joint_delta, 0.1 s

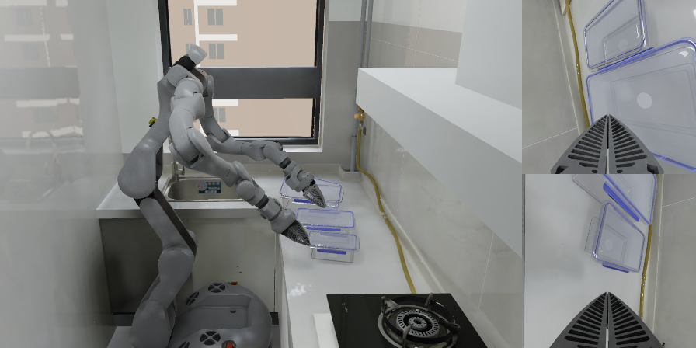R joints -43 -86 -61 -137 -6 -49 -4, 465 -307 124, 71 3 -70, 70 3 71, 0. L joints 45 22 42 -110 75 25 -53, 569 -4 145, 67 -26 -69, -65 25 -72, 0. Base. Camera 262 -1877 978, 1 94 -34, 100 -1 0

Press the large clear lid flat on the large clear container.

R501502507494515498497501 L552545463427507524492500 B500500500
